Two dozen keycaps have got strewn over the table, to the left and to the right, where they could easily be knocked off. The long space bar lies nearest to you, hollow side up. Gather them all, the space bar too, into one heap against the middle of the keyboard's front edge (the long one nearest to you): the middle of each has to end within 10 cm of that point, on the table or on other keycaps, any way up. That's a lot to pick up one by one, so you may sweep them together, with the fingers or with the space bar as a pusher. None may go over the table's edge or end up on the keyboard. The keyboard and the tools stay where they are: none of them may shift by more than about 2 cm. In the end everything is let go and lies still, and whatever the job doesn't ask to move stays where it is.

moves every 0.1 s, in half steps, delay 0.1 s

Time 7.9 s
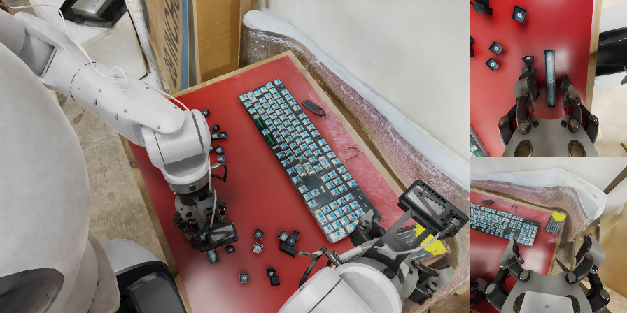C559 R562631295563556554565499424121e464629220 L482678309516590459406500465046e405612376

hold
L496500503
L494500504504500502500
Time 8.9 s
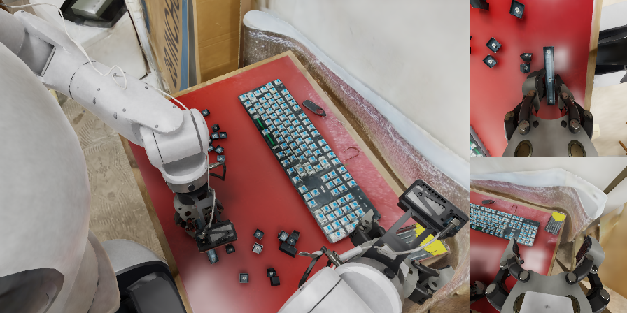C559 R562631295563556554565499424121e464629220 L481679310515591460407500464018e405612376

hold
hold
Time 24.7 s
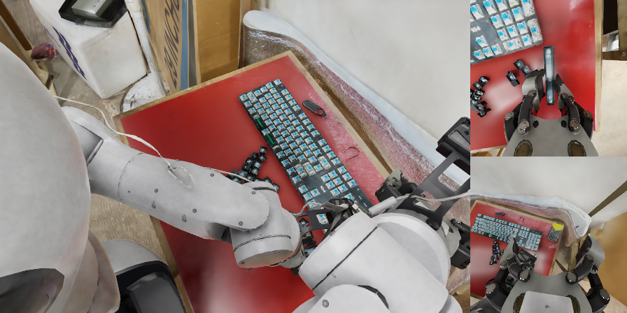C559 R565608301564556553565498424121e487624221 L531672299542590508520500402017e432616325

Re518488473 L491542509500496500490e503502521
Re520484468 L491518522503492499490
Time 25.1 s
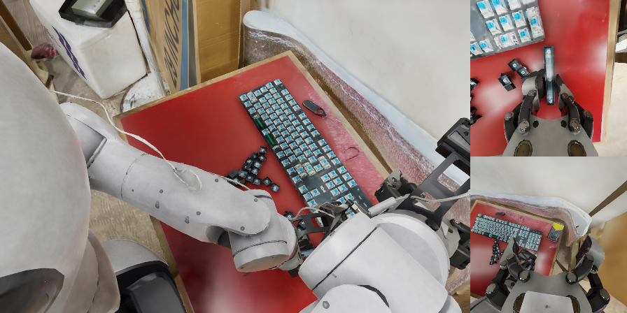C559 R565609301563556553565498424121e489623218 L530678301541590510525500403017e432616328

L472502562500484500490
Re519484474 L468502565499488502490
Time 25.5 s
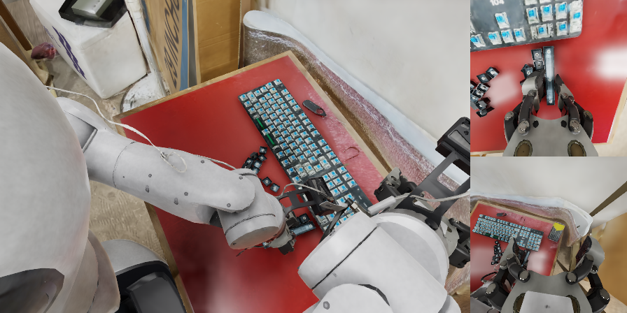C559 R565609301563556554565499424121e491621215 L525678313540591514534500406017e426619333

L472500553500508500490
L478504545
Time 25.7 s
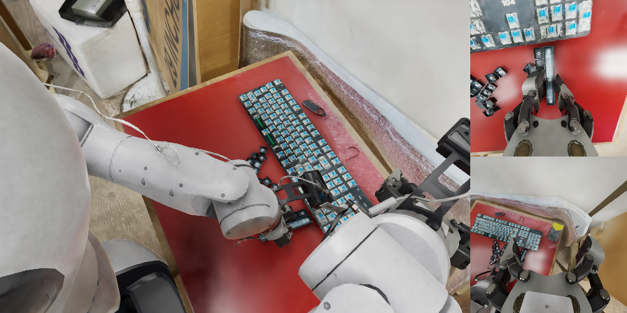C559 R565609301564556553565498424121e492621214 L523678317541590513532499405017e424620336

Re519484476 L477502542500514500490
Re520480472 L472500549500528500490
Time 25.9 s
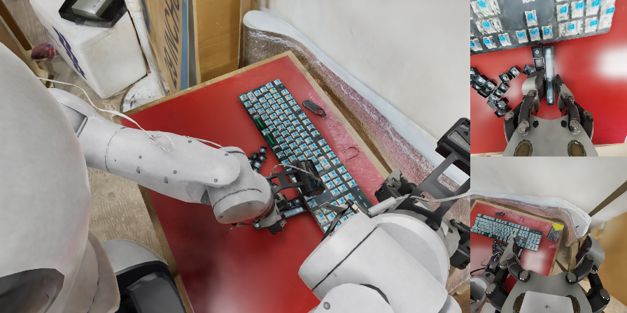C559 R565609301563556554565499424121e492620213 L521678321541590512529500404017e420621341

L478502545502516501490
L482500536500520500490
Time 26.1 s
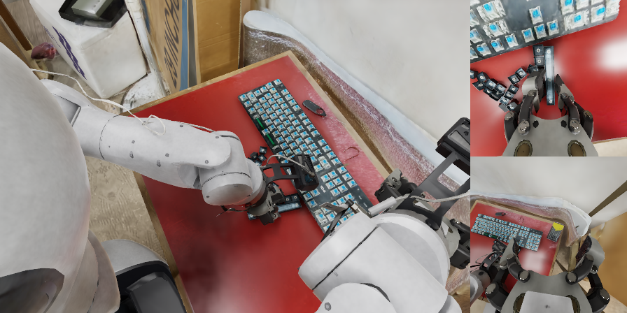C559 R565609301564556553565498424121e494619211 L518678326542590509520500402017e417622346

L480498532500534500490
Re518482477 L477502547502530501490
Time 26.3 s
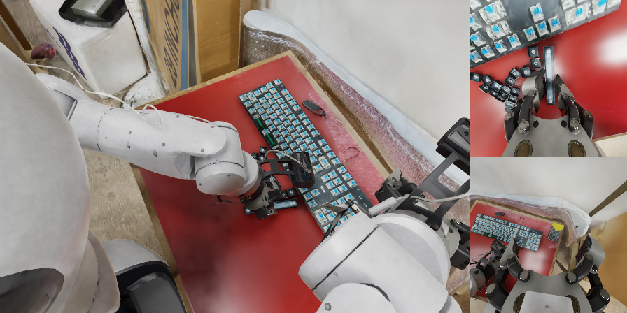C559 R565609301564556553565498424121e494619211 L516678328542590504510499400017e414622350

Re519480474 L485500535500528500490
L491498527500522500490
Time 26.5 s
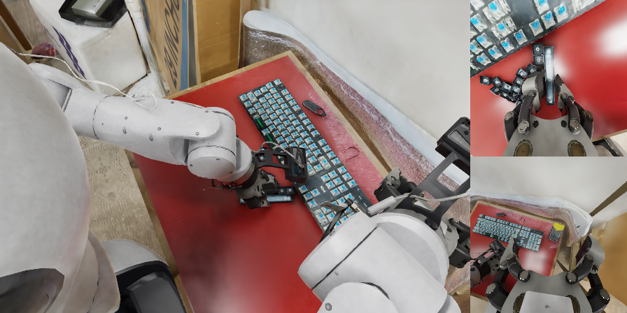C559 R565609301563556554565499424121e495617209 L514678332542591499498499400017e412621355

L493498523502516501490
L496488509501508498490
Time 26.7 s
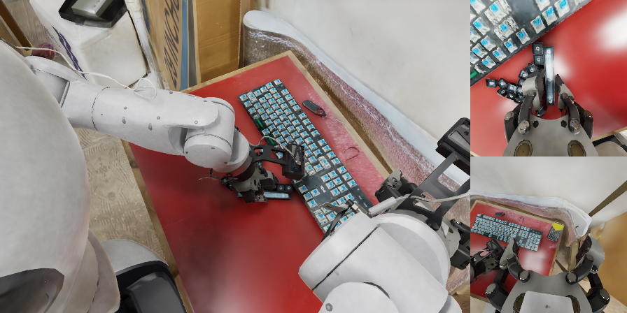C559 R565609301564556553565498424121e496617208 L513678334542591495491499400017e410620358

Re515482478 L500478500
Re518480477 L501478494
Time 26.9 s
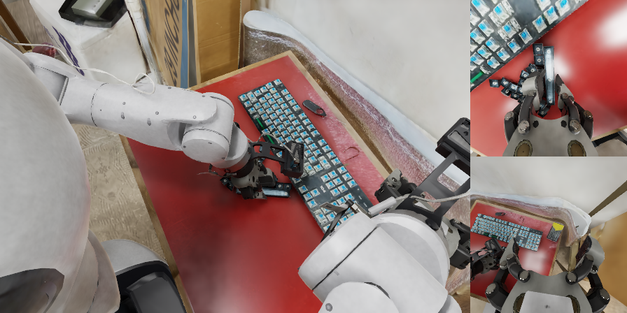C559 R565609301563556554565499424121e496616208 L513677335543590495488500401017e410620359

L500484496e509494513
L501484498e510492516
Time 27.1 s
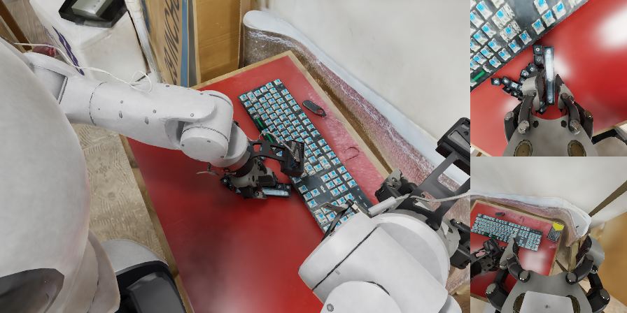C559 R565609301564556553565498424121e498615206 L513675335543590495489499401017e410620360

L501484498
Re512484484 L500484496
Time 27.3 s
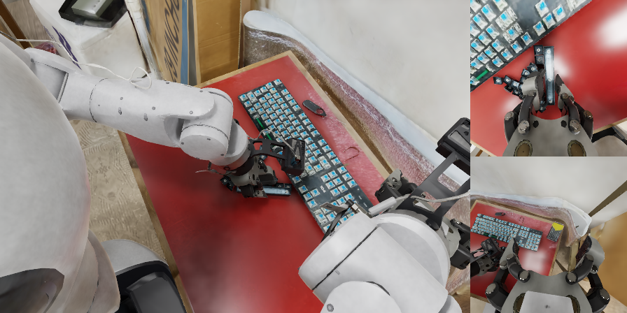C559 R565609301564556553565498424121e498614206 L513673335543590495489500401017e410619361

Re516482481 L500486496
L502492496
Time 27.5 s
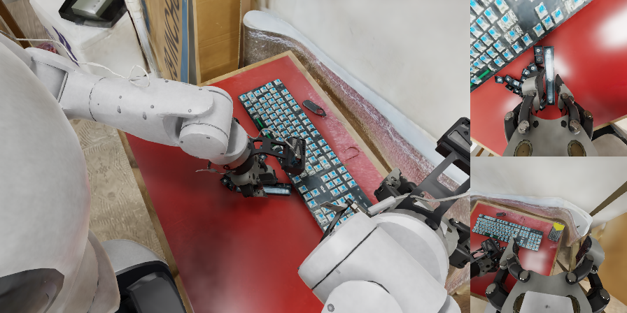C559 R565609301563556554565499424121e499613205 L513672334543590495489500401017e411619361

hold
hold
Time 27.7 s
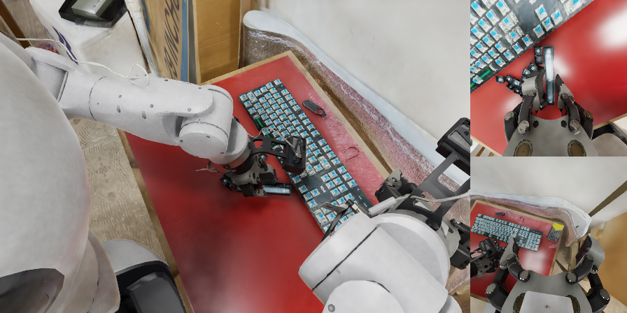C559 R565609301564556553565498424121e499613204 L513671334543590495489500401017e411619361

hold
L475496501501510503490
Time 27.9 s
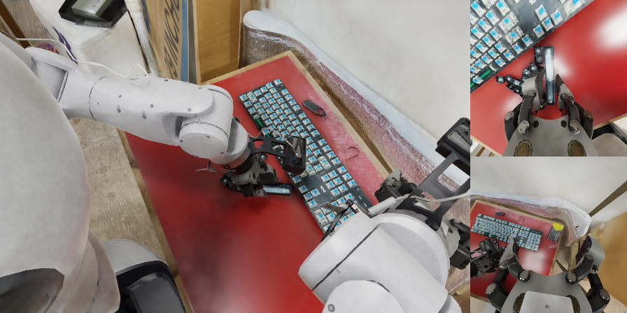C559 R565609301563556553565498424121e499613204 L513671334543590495489500401017e411619362

L452492503502520501490
L434494508500524500490
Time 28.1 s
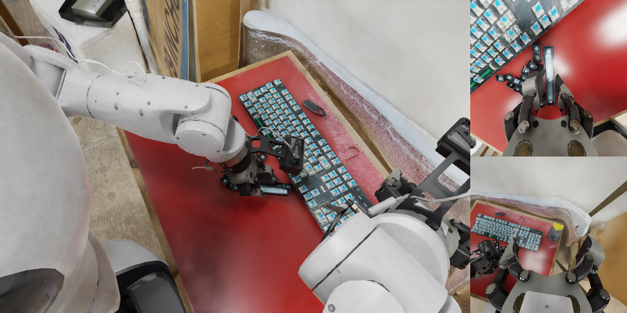C559 R565609301563556553565498424121e499612204 L510670334542590493484500401017e409618363

L426498506499526502490
L446498505500518500490
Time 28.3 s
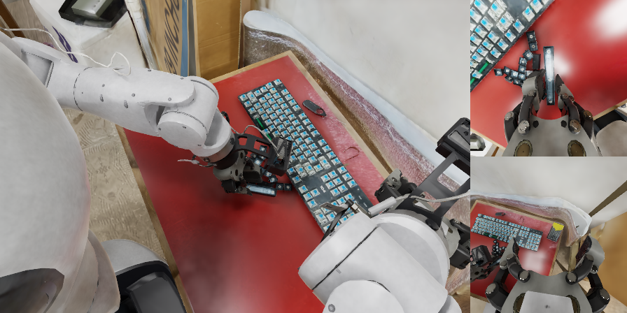C559 R565609301563556553565499424121e499612204 L503670334541590489474500403017e403617367

L446500505500518500490
L434502503500524500490e448470546
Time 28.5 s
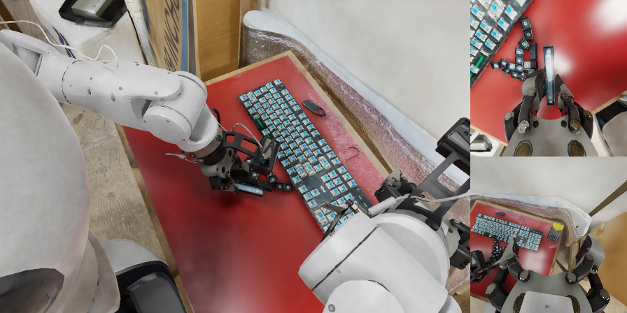C559 R565609301563556553565499424121e499612204 L497670335540590486467500405017e398616371

L446504509500518500490e460472541
L448508506502518501490
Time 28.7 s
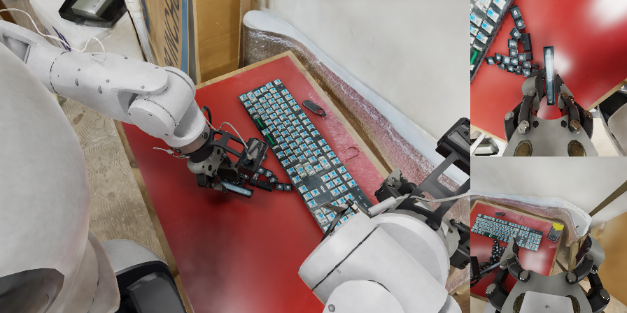C559 R565609301563556553565499424121e499612204 L491670336539590483460500408017e393613375

L441508502500522500490
L448510501499518502490
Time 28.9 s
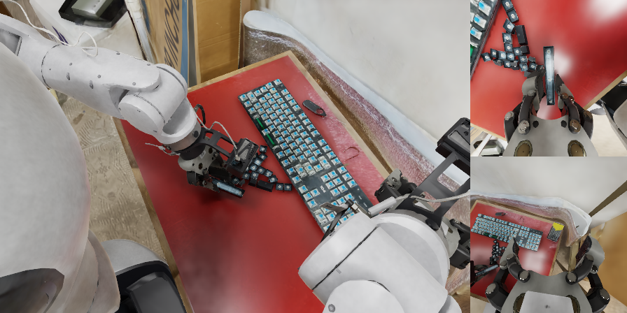C559 R565609301563556553565499424121e499612204 L486670336539590480454501411017e389611377

L463508502499510502490
L483528498
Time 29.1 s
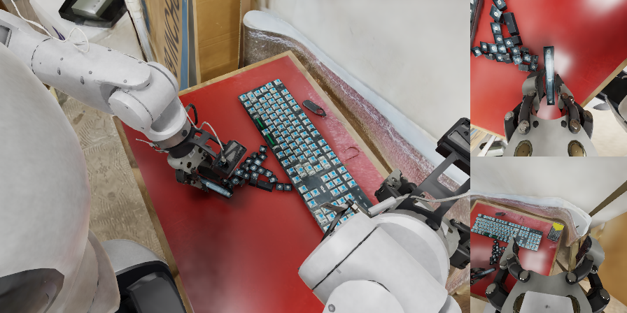C559 R565609301563556553565499424121e499612204 L482671336537590478449500414017e386608380

L491552500
L500542500501506503490
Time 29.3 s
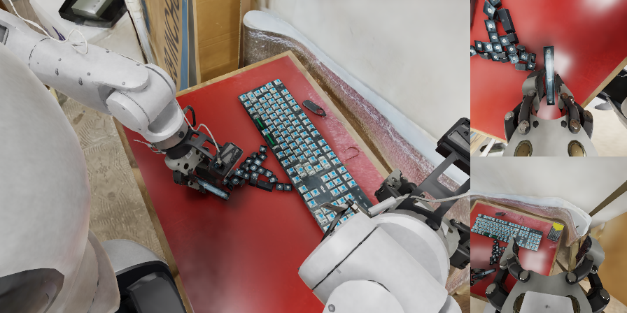C559 R565609301563556553565499424121e499612204 L481674337537590478448500415017e385608380

L506520501501510503490
L529504510500518500490
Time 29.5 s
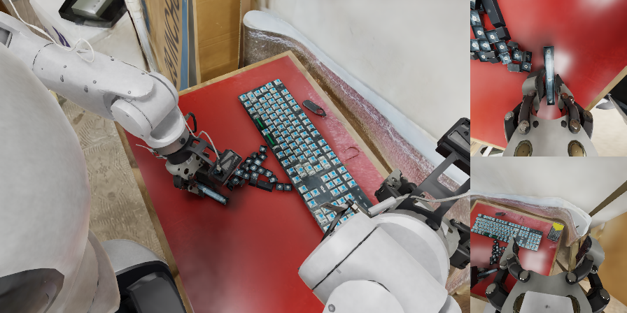C559 R565609301563556553565499424121e499612204 L480678336535591477445500416017e386609379

L540500513500526500490
L555498520501530498490
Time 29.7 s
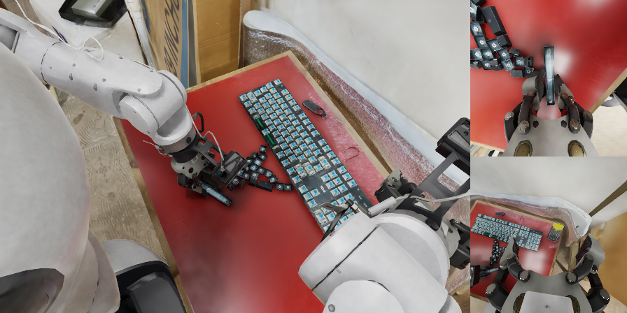C559 R565609301563556553565499424121e499612204 L483678337533591474438500421017e389609380

L559500520501534498490
L539498517500520500490
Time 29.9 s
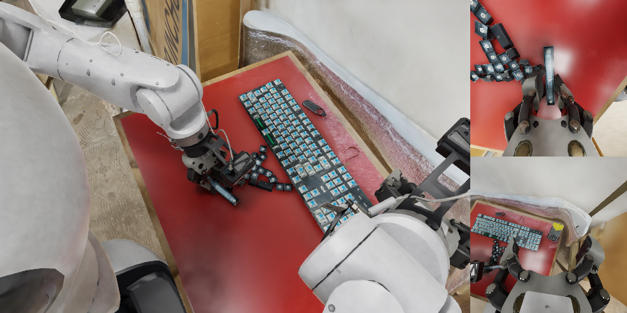C559 R565609301563556553565499424121e499612204 L488678339530591470429500430017e395609381

L535498515500514500490
L535502510500520500490
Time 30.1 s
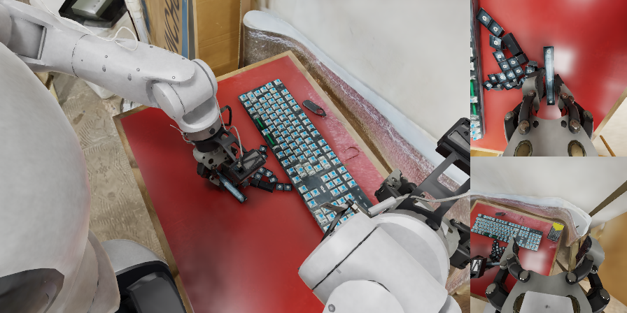C559 R565609301563556553565499424121e499612204 L492678340528591468424500435017e400608381

L539500512500518500490
L527500509500514500490
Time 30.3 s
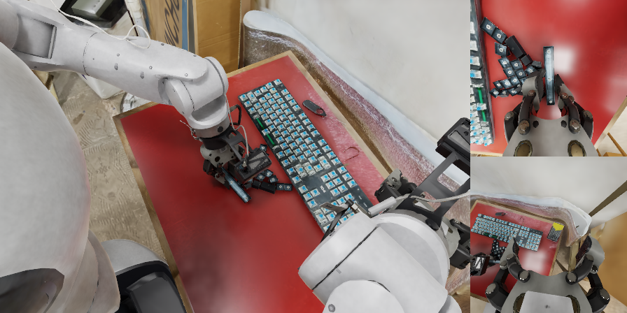C559 R565609301563556553565499424121e499612204 L496678341525591466419500441017e404608381

L522500506500510500490
L520500505500510500490
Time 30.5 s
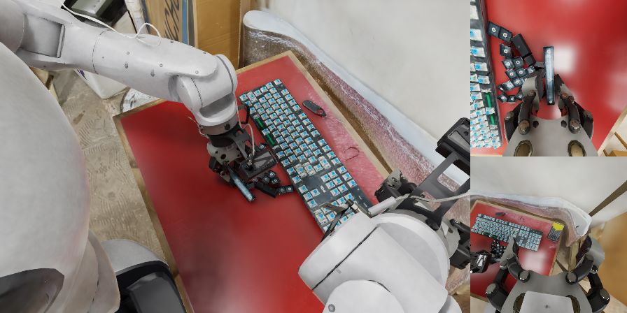C559 R565609301563556553565499424121e499612204 L498678342523590464417500445017e408607381

L520500505501508498490e529482514
L517500506501508498490e527478518
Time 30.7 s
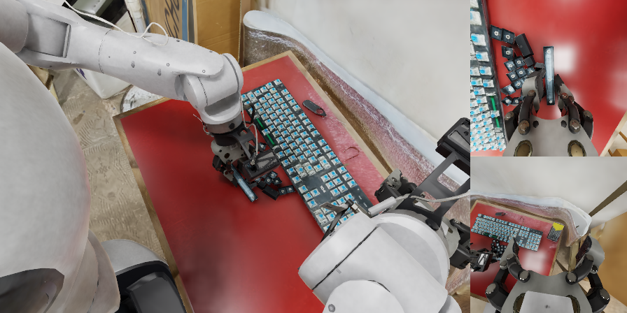C559 R565609301563556553565499424121e499612204 L500678342522590463415500448017e411606382

L512502508502510501490
L513502509502508501490
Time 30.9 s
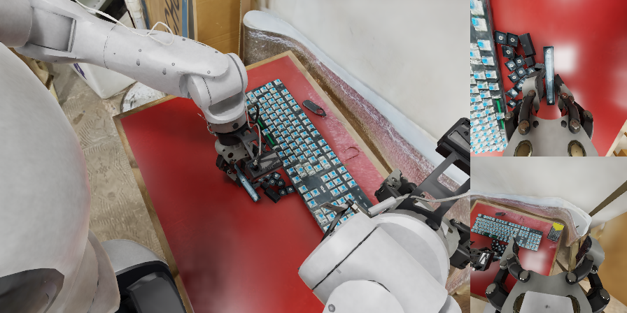C559 R565609301563556553565499424121e499612204 L502678343521590463413500450017e413604383

L513502504500506500490
L507502504e517484511
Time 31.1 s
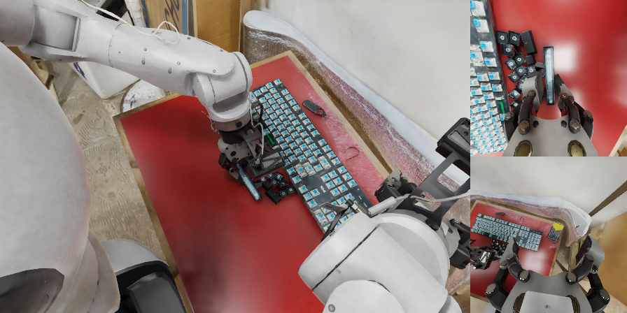C559 R565609301563556553565499424121e499612204 L503678343520590462412500453017e415604383

Le510484512
L498502504
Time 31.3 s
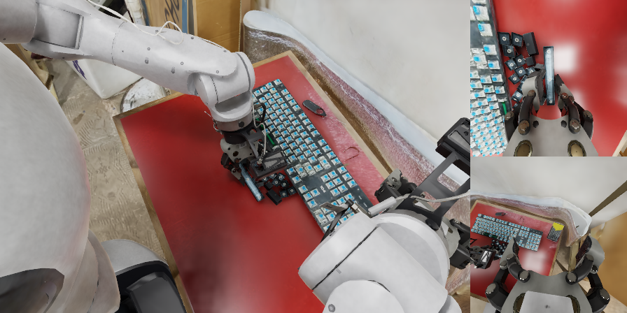C559 R565609301563556553565499424121e499612204 L504678343520590462411500454017e416603384

hold
hold
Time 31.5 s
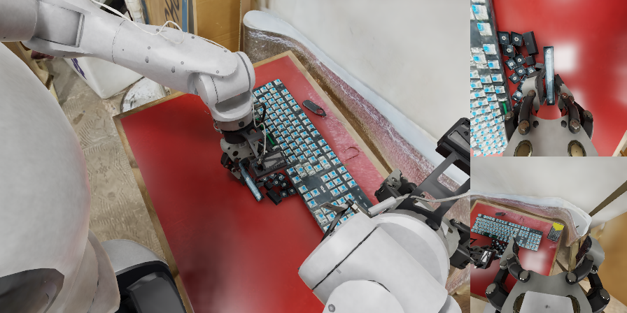C559 R565609301563556553565499424121e499612204 L504678343520590462411500454017e417602384

hold
L499500502500500500514
L499500502500500500508
L500500500500500500505
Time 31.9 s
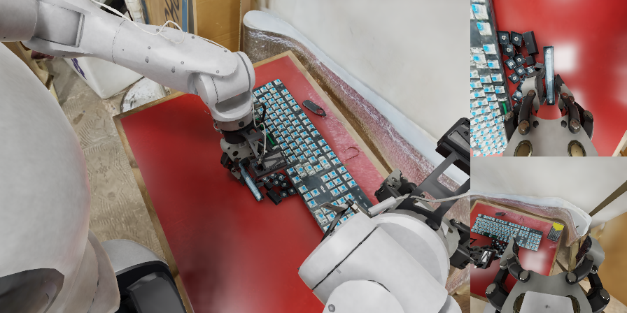C559 R565609301563556553565499424121e499612204 L504678343520590462411500454022e417602385

hold
hold
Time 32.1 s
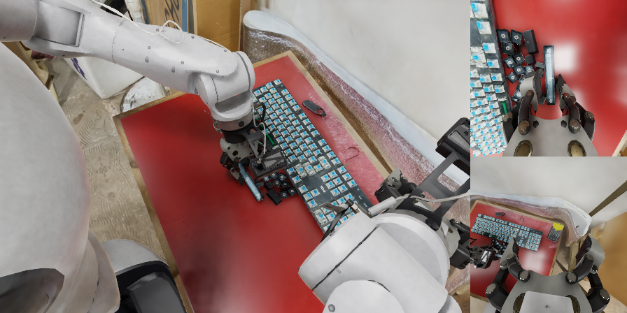C559 R565609301563556553565499424121e499612204 L504678343520590462411500454025e417602385

hold
L500470500
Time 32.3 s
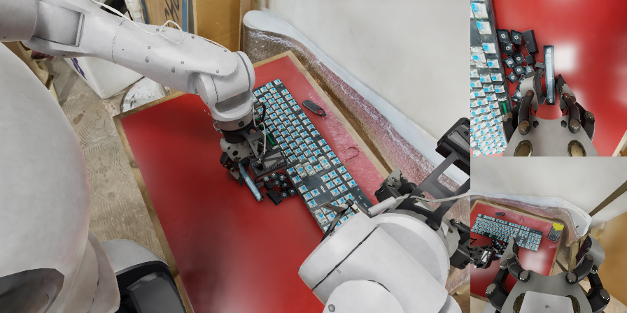C559 R565609301563556553565499424121e499612204 L504678343520590462411500454025e417602385

L500440500
L488414521501484498532
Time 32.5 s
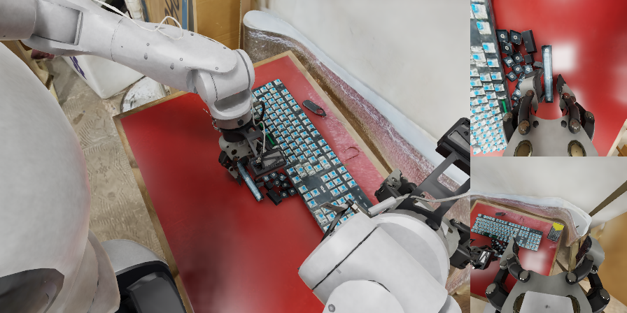C559 R565609301563556553565499424121e499612204 L503675343519591462411499454025e416601386

L473404542501468498532
L450416560501466498540e418454549
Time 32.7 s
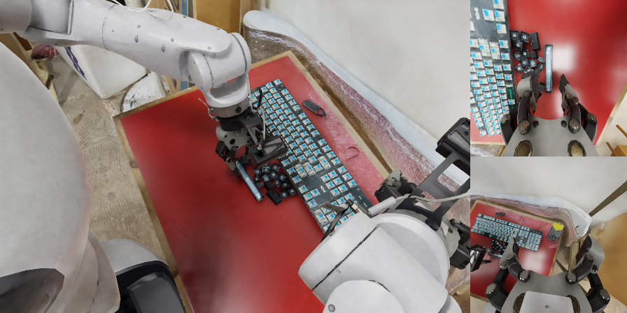C559 R565609301563556553565499424121e499612204 L501666346522591464416499446044e412598390

L439432566501466498537e407450544
L440454564500470500540
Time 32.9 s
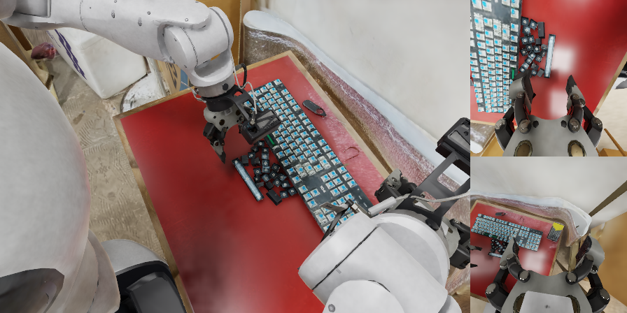C559 R565609301563556554565499424121e499612204 L496658353527590467424500435071e404593394

L447468554500476500540
L454476544500480500528
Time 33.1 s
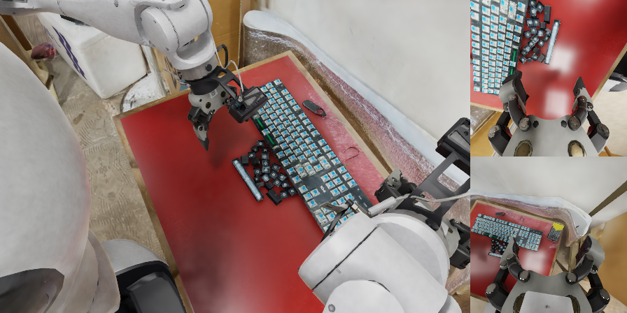C559 R565609301563556554565499424121e499612204 L490654359531591471431500428101e395589397

L467482531500486500513
L472488524500488500500
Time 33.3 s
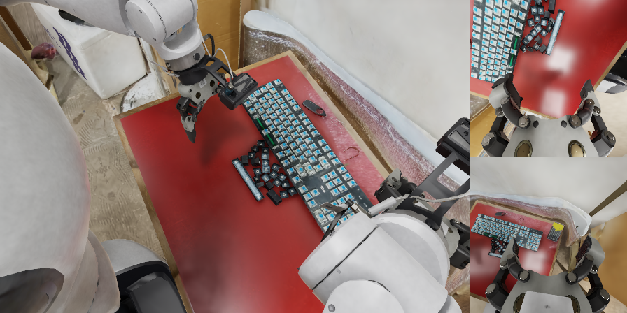C559 R565609301563556554565499424121e499612204 L486652363532591473436500423119e390585399

L475492523500488500500
L477494524500488500500
